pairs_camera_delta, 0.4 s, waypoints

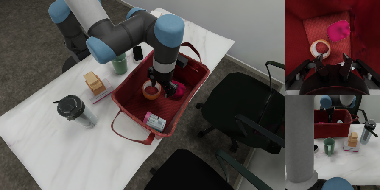R 78 -23 570, 3 51 86, 69 61 -39, 73. Camera 603, -1 -45 -89

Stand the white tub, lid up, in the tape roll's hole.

position x=-5 y=+52 z=-11 rotation rx=-8.9 ry=+15.2 rz=+26.2 grip=+1
